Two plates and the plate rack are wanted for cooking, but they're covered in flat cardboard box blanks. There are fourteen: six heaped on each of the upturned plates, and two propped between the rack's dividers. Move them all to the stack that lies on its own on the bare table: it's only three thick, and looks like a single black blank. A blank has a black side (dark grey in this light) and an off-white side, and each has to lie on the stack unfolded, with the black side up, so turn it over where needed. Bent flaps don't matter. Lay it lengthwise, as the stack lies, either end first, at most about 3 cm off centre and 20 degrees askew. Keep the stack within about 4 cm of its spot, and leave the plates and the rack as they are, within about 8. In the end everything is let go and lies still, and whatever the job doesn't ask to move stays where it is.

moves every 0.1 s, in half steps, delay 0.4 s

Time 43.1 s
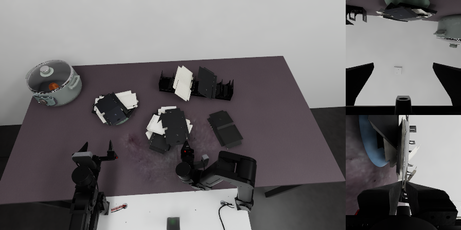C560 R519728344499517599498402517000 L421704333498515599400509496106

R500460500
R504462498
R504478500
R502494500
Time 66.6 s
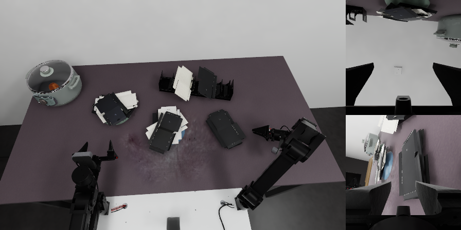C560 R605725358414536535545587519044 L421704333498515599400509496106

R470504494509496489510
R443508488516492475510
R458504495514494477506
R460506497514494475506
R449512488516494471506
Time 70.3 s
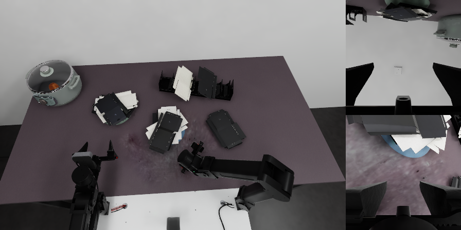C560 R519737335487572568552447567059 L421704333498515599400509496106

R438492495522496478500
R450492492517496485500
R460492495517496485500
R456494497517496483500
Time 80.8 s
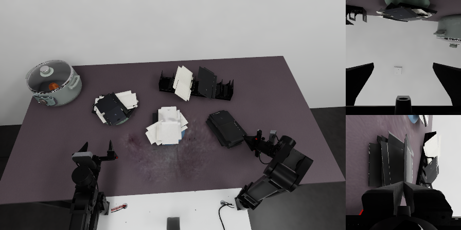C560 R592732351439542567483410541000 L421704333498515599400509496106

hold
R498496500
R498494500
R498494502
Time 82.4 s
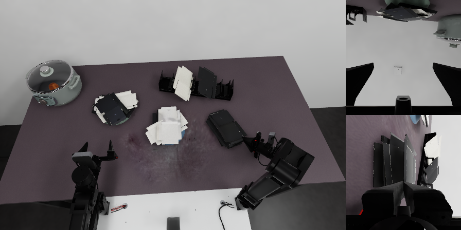C560 R592734351438540568484409539000 L421704333498515599400509496106

R505500480488502495533
R513502463492502497513
R510504469
R506476474
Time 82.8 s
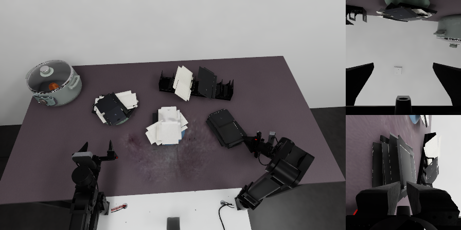C560 R592733351438542567483410541031 L421704333498515599400509496106

R510446475
R505458480
R495486488
R494502494
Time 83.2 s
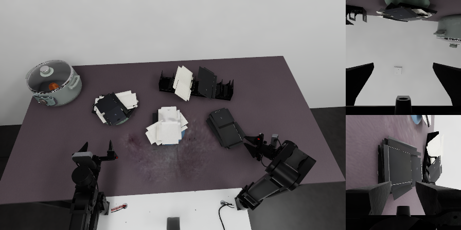C560 R595732347439544566484411543044 L421704333498515599400509496106

R496502496
R496502496
R496502496
R498502498
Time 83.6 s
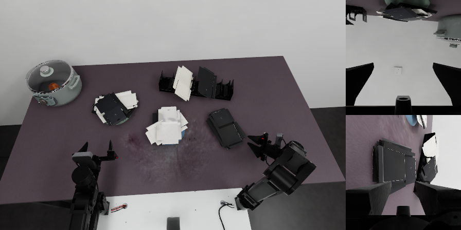C560 R596726345440544567483411543044 L421704333498515599400509496106

hold
hold
R472490502500490500516
R443476506504480500516
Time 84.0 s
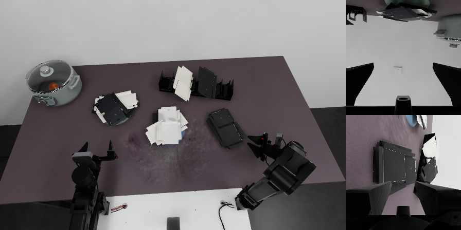C560 R596726345439544566483411543044 L421704333498515599400509496106

R429468509504476502509
R453476507502486504500
R451478508504486504500
R439478511504482504500
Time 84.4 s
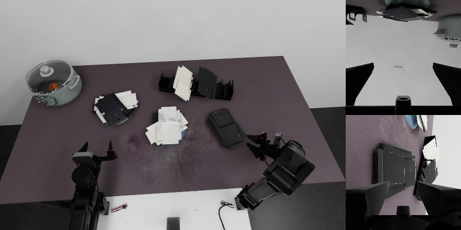C560 R591724345435544562479411541059 L421704333498515599400509496106

R427474513506476504500
R453480509504484504500
R451486510504484504500
R437488513506480502500
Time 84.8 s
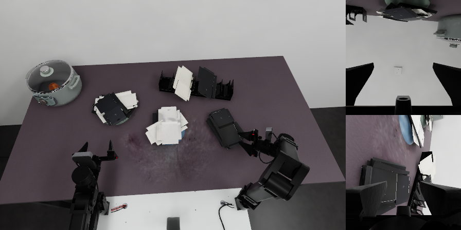C560 R579721346427543554474411537059 L421704333498515599400509496106

R425486514508476503500
R451490510506486502500
R451496510504486502500
R439502511504480502500
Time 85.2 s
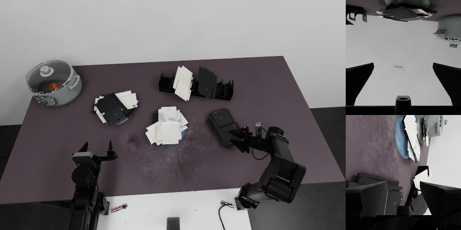C560 R566718347419541542470409530059 L421704333498515599400509496106

R427504513506476502500
R451504512504484502500
R453508515506486500500
R441514516504482500500
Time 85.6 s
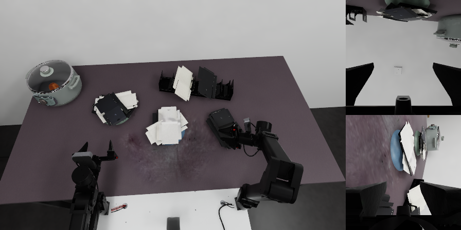C560 R556718348414539534468408524059 L421704333498515599400509496106

R429516517506476500500
R453510515506484500500
R455516515506486500500
R445524516506484500500
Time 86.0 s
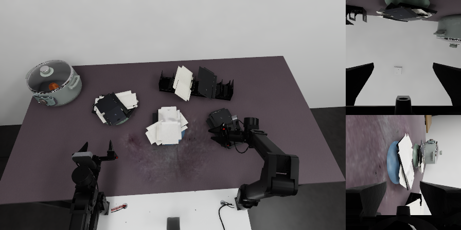C560 R544720349410538523466408518059 L421704333498515599400509496106

R435528515506480500500
R453518515506486502500
R463518513506490502500
R467520512504490500500
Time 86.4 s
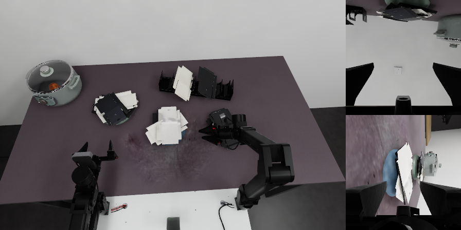C560 R534724350408537512464407511059 L421704333498515599400509496106

R467518510504490500500
R473514508504492500500
R479512508506494500500
R483510509506494500500
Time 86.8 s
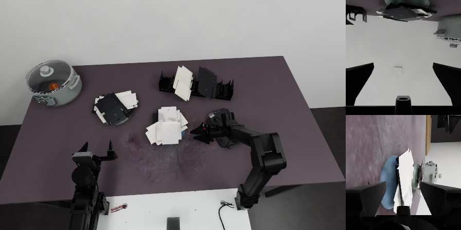C560 R525729351407536503464407506059 L421704333498515599400509496106

R485510509504496500500
R487510507504496500500
R485510507
R485510507504496500500
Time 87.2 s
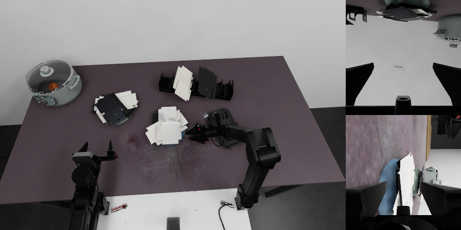C560 R521731352407536499464407503059 L421704333498515599400509496106

R489506507
R496504506
R500502506
R500502506
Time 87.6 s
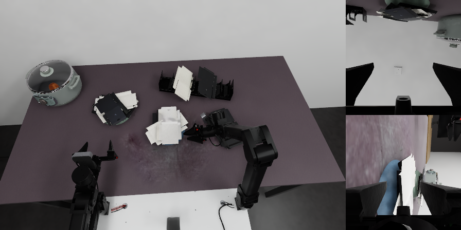C560 R519733352407536497464407502059 L421704333498515599400509496106

R500502506
R500502504
R500502504
R500500504
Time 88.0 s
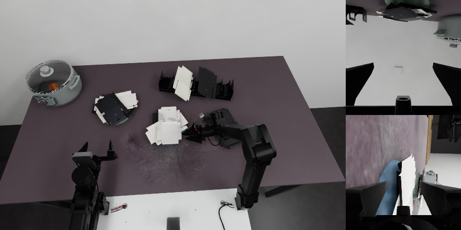C560 R518733352407536496464407501059 L421704333498515599400509496106

hold
hold
hold
hold
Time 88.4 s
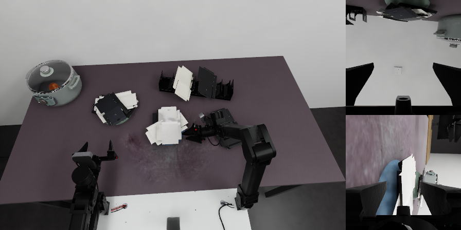C560 R518733352407536496464407501059 L421704333498515599400509496106

R482502501
R464502503
R452502500
R450500498
R470500502
R488500501
R502498502500502500481
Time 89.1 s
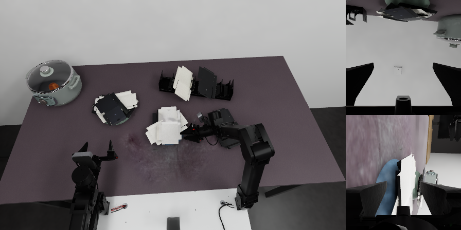C560 R513734353407536496464407500059 L421704333498515599400509496106

R506496498500500502481
R508496497500500500469
R508494495500498502479
R509492493500498502469
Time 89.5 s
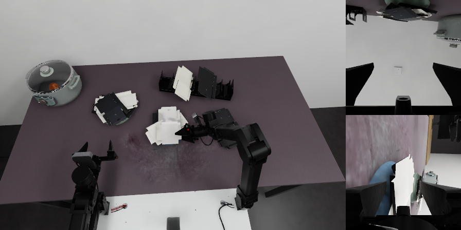C560 R509734353407536497464407500052 L421704333498515599400509496106

R511492493500498502479
R505492492500498502492
R501494492
R499478492
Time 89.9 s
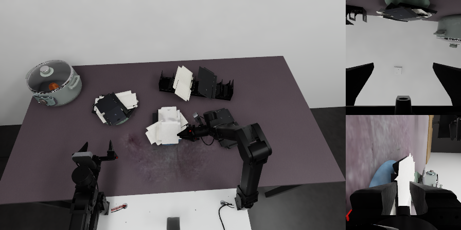C560 R510734353407536497464407501009 L421704333498515599400509496106

R498462494
R498452496
R498452494
R493428512510502499500
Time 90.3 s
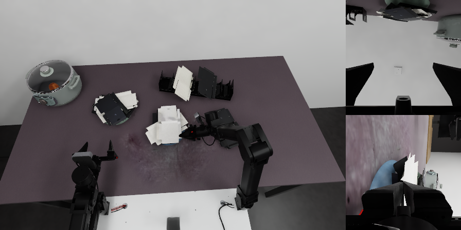C560 R511733353407536497464407501000 L421704333498515599400509496106

R487402533520506496500
R489384541529510494500
R493386534529512492500
R498390526527514492500
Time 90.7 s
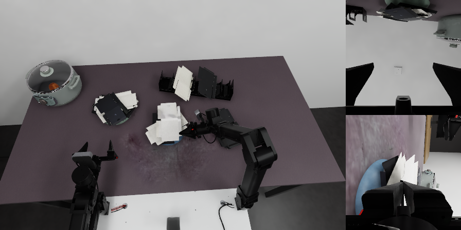C560 R511723354407536499464407500001 L421704333498515599400509496106

R500386522527514494500
R507386517529518492500
R513390515529524490500
R519406517527528488500
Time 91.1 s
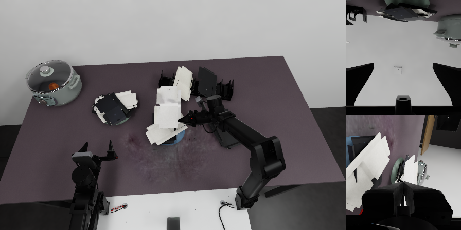C560 R509701362409539513459410484000 L421704333498515599400509496106

R523420520525532486500
R526444522523534486500
R530456526521536486500
R521474518513522491500
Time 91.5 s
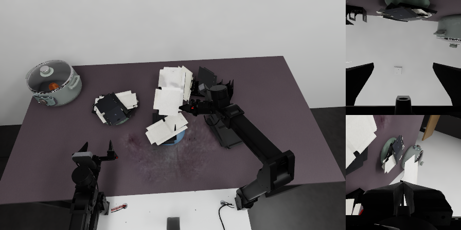C560 R511680366414539533452417473000 L421704333498515599400509496106

R512486507506510496500
R502494498
R500494498
R500494498
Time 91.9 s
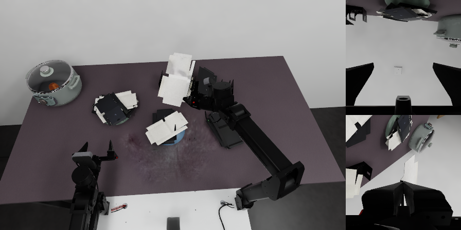C560 R515672370426541553440425474000 L421704333498515599400509496106

R500494498
R500496498
hold
hold
hold
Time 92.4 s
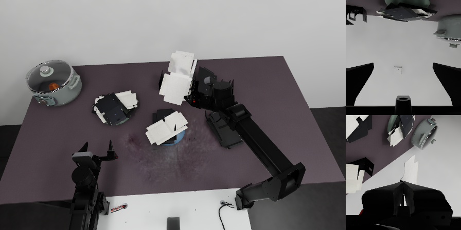C560 R515672370426541554439425474000 L421704333498515599400509496106

hold
R516510497499502484500
R533524494496504468500
R545532489495506458500
R547540487493506455500
R547544487491506453500
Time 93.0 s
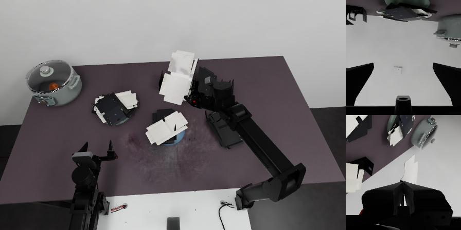C560 R516672370428542554437427474000 L421704333498515599400509496106

R547542487491504453500
R549540486491504453500
R551538486491504455500
R551538486493506455500
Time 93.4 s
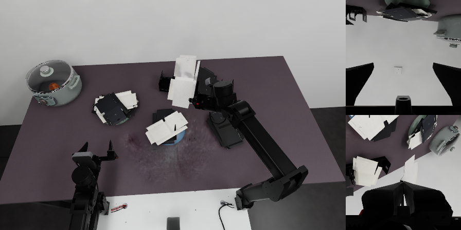C560 R525676368444561556419445478001 L421704333498515599400509496106

R551538486493506455500
R551536486491506453500
R551534486491504453500
R553534486491506453500
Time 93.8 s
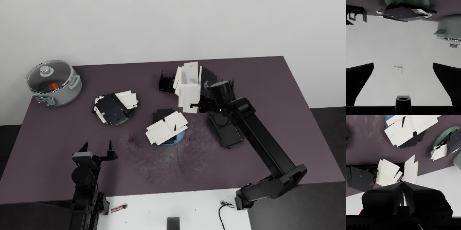C560 R534682366464576555407469482001 L421704333498515599400509496106

R553532486493506455500
R553532486493506455500
R553532486493506455500
R555534486491506453500
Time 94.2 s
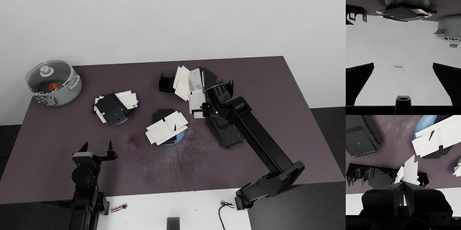C560 R544689363492585552401499485001 L421704333498515599400509496106

R555532486491506453500
R555532484493508453500
R555530484493508453500
R555528484493508453500
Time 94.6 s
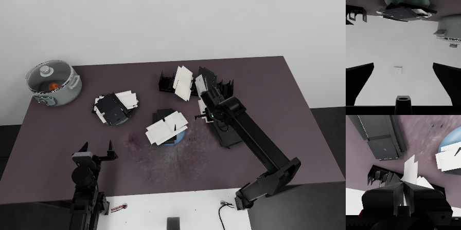C560 R551693361513586550403522487000 L421704333498515599400509496106

R555526486493508453500
R555526484493508453500
R553524484495508454500
R553522484495508454500
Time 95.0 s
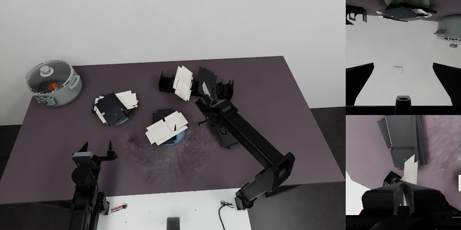C560 R560698359538580546413548488001 L421704333498515599400509496106

R553520486495508454500
R553520486495508454500
R553518486495508454500
R551520486497506454500
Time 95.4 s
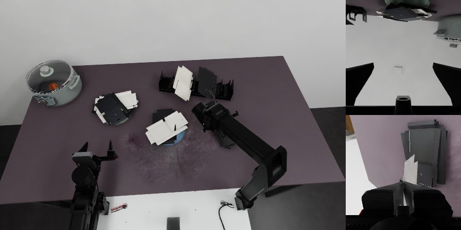C560 R569703357560568543429570488001 L421704333498515599400509496106

R551522486498506452500
R527538486499504464500
R505554486500502476500
R499540490501502486500
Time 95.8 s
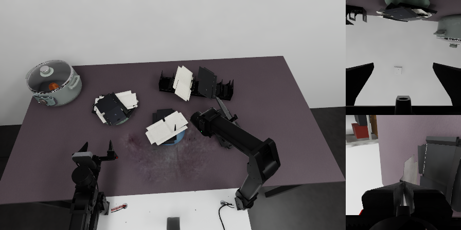C560 R577708355577550539451586487001 L421704333498515599400509496106

R491538491503502492500
R486540493
R491532491
R491528491
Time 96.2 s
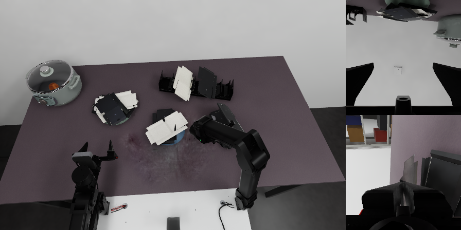C560 R579718352585538536465593486000 L421704333498515599400509496106

R491528491
R493532491
R497520492
R499516490
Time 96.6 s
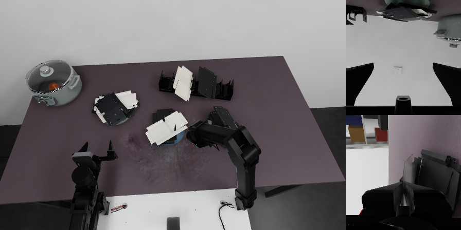C560 R577724352586536537466593488000 L421704333498515599400509496106

R499516490
R499516488
R501516488
R501516488
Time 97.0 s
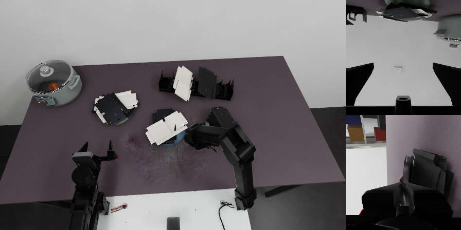C560 R575728352586535538466593489000 L421704333498515599400509496106

R501516488
R501514488
R503508490
R505504490494502498500
